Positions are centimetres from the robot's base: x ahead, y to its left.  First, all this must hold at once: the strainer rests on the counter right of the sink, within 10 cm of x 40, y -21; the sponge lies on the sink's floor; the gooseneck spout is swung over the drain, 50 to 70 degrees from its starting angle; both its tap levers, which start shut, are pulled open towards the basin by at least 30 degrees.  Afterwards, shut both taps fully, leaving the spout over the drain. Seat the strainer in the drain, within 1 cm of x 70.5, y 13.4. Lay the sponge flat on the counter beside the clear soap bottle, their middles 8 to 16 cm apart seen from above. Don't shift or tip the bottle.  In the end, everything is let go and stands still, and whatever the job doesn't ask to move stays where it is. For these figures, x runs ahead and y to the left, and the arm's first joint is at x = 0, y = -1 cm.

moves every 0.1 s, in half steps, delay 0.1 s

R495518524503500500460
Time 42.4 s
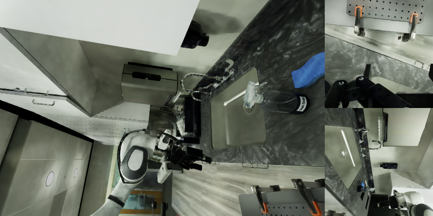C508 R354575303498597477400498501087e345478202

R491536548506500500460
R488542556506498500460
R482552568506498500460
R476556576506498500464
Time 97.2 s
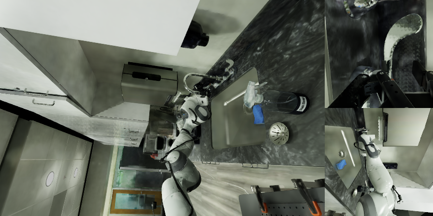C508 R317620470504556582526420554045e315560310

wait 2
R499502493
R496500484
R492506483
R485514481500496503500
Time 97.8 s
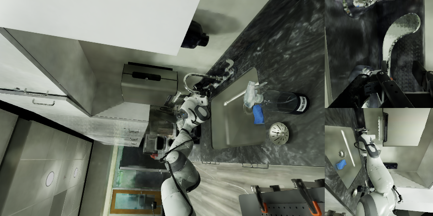C508 R318620469505556583526419553045e315560310

R478524483500494503500
R475532486500492503500
R480534494500492503500
R486532503500494503500
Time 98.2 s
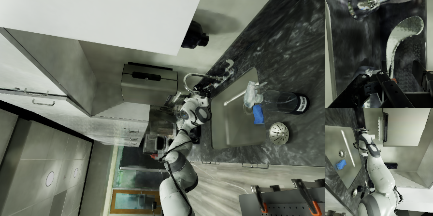C508 R316621468503556583525419554045e314558309

R490526513
R488524520
R486528520
R484534521
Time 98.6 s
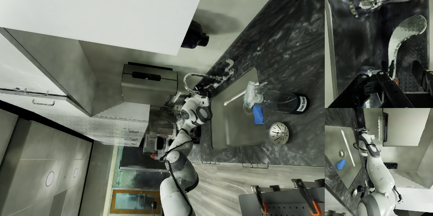C508 R317621468503556583525419554045e315559310

R483538522
R481538521
R479538515
R477536508500494503500
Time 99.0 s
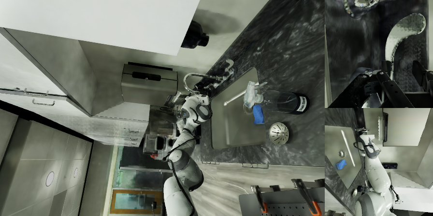C508 R318622471504556583525419553045e318563310

R476532504499494501500e530534505
R476530504499494501500
R479526504499494504500
R479518504500496506500
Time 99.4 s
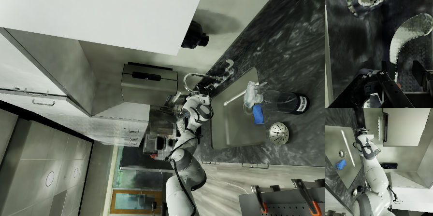C508 R317625471504557582524419554045e320566311

R474504505501494504500
R474492505503496503500
R479490504
R486490503
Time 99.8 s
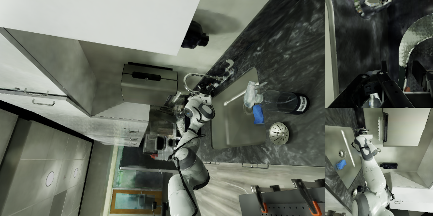C508 R316627472502557582525420554045e322569311

R493492501
hold
hold
hold
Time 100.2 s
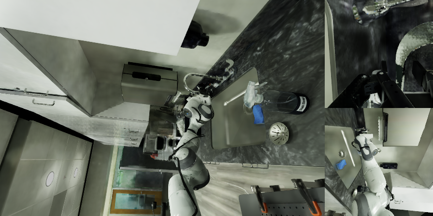C508 R314626472501556583525420554045e322569311

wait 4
R501500499500500500460
R501500499500500500460
R501500499500500500460
R501498499499500499470
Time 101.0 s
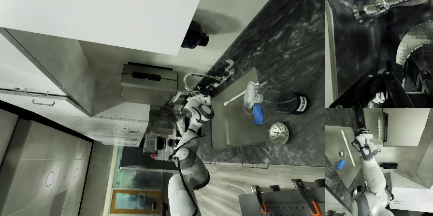C508 R314627472501556583525420554026e322569311

R501498499499500499480
R501500499499500499486
R501500499499500499486
R501500499499500499486
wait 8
R499500490499492490490
R497500483497486480490
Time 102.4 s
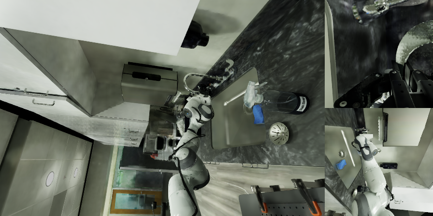C508 R314626472501556583525420554015e322569311

R495500474498478469490
R495500466498474463490
R495500460498474460490
R498502458496474462490
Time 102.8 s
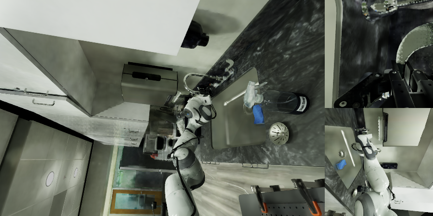C508 R314626470499556583511417555016e320565311

R499502462495480469490
R502502465495482472490
R503504463496484473490
R506504463498484472490
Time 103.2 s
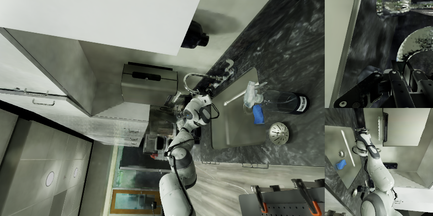C508 R314626467498556583494417556016e318559311

R505504468497488477490
R507504468496486476490
R509506466496484473490
R509506469496488476490
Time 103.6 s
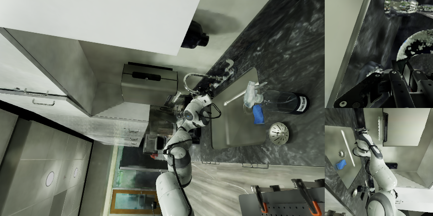C508 R314626465498556583484418555015e319555311

R507506473496492482490
R507506476497494486490e501464499
R506506477497496489490e501470499
R505506479497498489490
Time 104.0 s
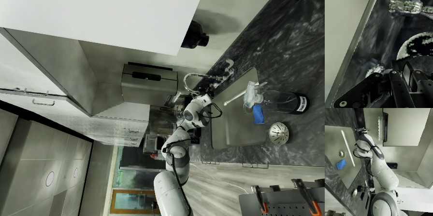C508 R314626464497557582478419555015e320552312

R506506480496498490490
R506506480497498491490
R504506482497498491490
R504506482497498491490
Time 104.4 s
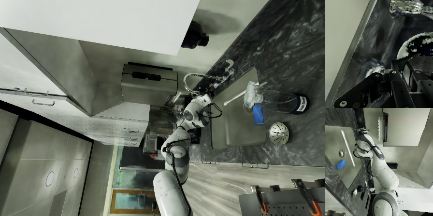C508 R315626464497557582477419555015e321551312

R504506482497498491490
R504506482497498491490
R503504489499500496540
R501500499500500500539
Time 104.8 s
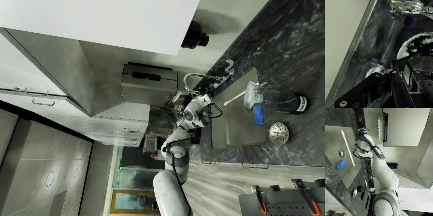C508 R314626464497557582477419555016e321551312

R504496499501502501537
R510490499503502503528
R517480492503504503518
R523472483504504501509
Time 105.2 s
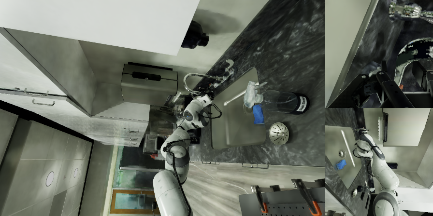C508 R313625463495557582479419555049e321550312

R525464459
R523460435
R518480413489492483500
R511502394481482469500
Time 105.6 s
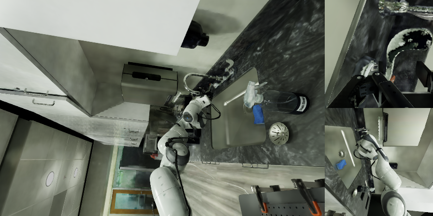C508 R314620461495553584482416552054e327544313

R510526384476476459500
R513540379474474453500
R521548381475474452500
R531546386475472449500
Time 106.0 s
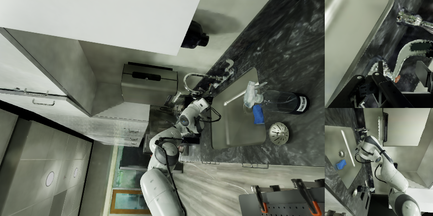C508 R312622449494561579462425555054e328531311

R545542394477470450500
R558536402475468452500
R572530410478466454500
R584524418479466456500
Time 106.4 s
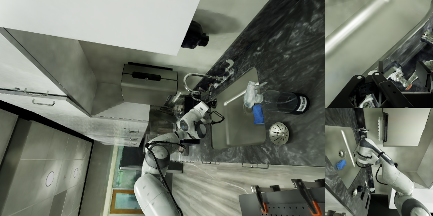C508 R313628437496569572438442552054e326524308

R594520425481464457500
R601518429481462457500
R608512433482460459500
R611508436481460460500
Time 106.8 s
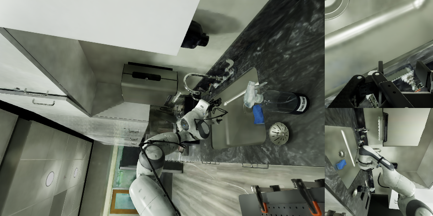C508 R322631430498574567418460542054e330518306

R613498438482460462500
R612490441483462463500
R588488450486472472500
R587478454488476476500
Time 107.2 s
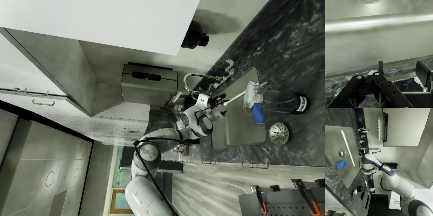C508 R336631425499578562406479526054e338512305

R587470460489478474500
R598462460490478473500
R582470464492486480500
R602454464492486477500
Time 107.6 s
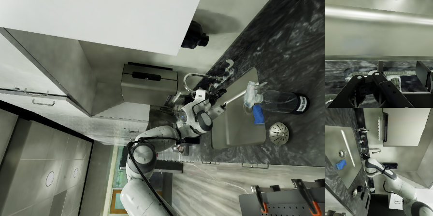C508 R346626423501580560402490515054e343507302

R622440468490482473500
R629436475490484473500
R628438482490488476500
R616444487492490480500
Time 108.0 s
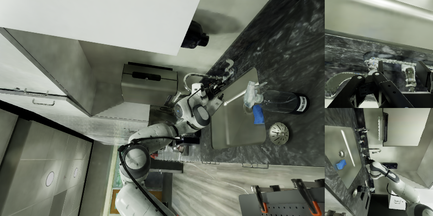C508 R359618422505581559400501506054e347502298

R586464488493494484500
R581472505495498486500
R583476522494500489500
R590476538494502489500e515516513
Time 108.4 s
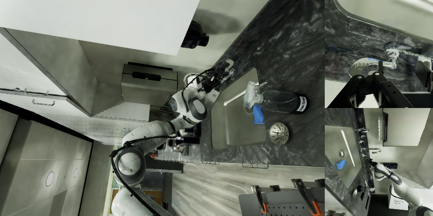C508 R371611422508582557400508502054e351498295

R580480539496502490500
R581490552497504491500
R576502560499506493500
R573508566497506494500
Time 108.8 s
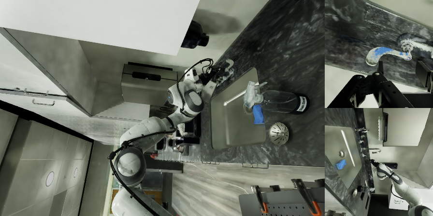C508 R379606427511582556401512501054e353499295

R566512564497506494500
R560514556499506496500
R552516550500506494500
R545516543499504496500
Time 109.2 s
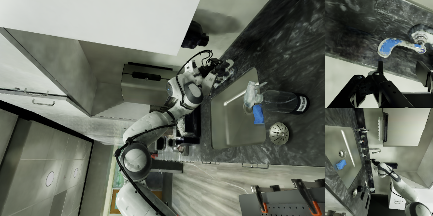C508 R385605434512582556401513502054e355504299

R541518539
R539516534
R539514532
R536514529
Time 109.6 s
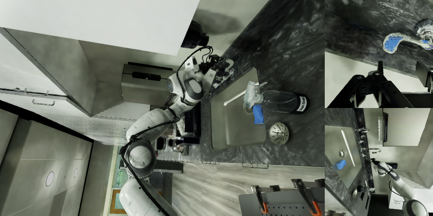C508 R387606438512582556401514502054e355507301

R535514527
R532516524
R529516519
R527516516
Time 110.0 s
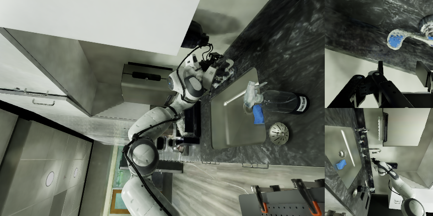C508 R388606441513582556401514502054e356509303

R525514512
R525512509
R524512507
R525512506
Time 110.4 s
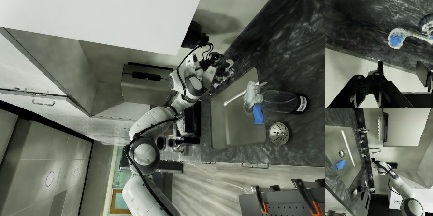C508 R389606442513582556401514502054e356510303

R523512506
R517508506
R508504503
R501500501
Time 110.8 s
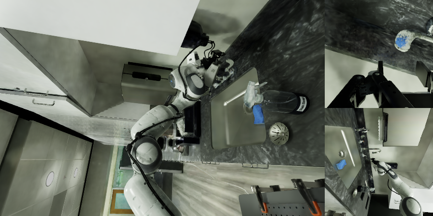C508 R392608442514582555401515503054e357512304

hold
R497498500
R497498497
hold
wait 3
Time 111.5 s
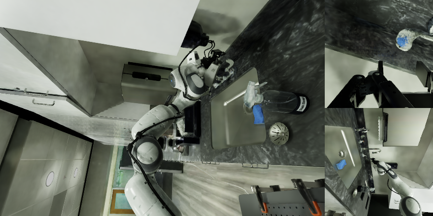C508 R392608443514582555401515503054e357513305

hold
hold
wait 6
R503516506500500500460
R505532514500500500460
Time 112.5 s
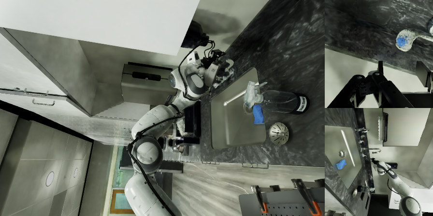C508 R392608443514582555401515503052e357513305

R508544517500500500460
R511552523503500500460
R511548526503500500470
R514546526504500499480
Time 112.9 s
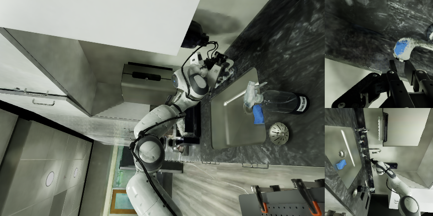C508 R391613443514583554401515503016e357515306

R517548514504502499489
R516550504
R509544486
R500538469
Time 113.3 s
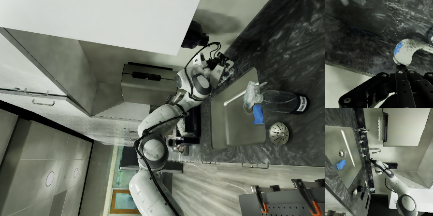C508 R391616444515582555401515503001e356518307

R494532453
R484528440
R485524445
R481524440
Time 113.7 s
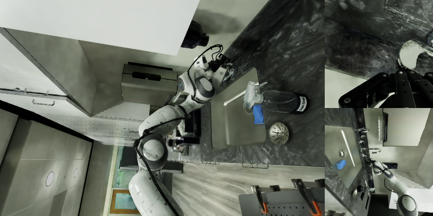C508 R390618442515581557401516504001e356517307

R481524440
R481524440
R487524446
R489524449
